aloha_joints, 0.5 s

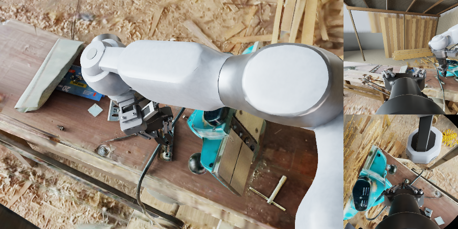R joints -137 -89 81 70 16 40 -79, 479 -52 73, -13 -31 -94, -17 94 -29, 11. L joints 100 -62 -73 -136 -41 33 21, 420 330 258, 93 -26 -25, -26 -96 0, 90. Camera 121 -26 941, 44 -4 -90, -10 -100 0
[1.743, -1.078, -1.277, -2.366, -0.723, 0.583, 0.362, 1.00, -2.399, -1.562, 1.419, 1.220, 0.274, 0.691, -1.383, 0.12]

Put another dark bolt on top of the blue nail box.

[1.743, -1.078, -1.277, -2.366, -0.723, 0.583, 0.362, 1.00, -2.579, -1.553, 1.579, 0.944, 0.377, 0.262, -0.984, 0.00]
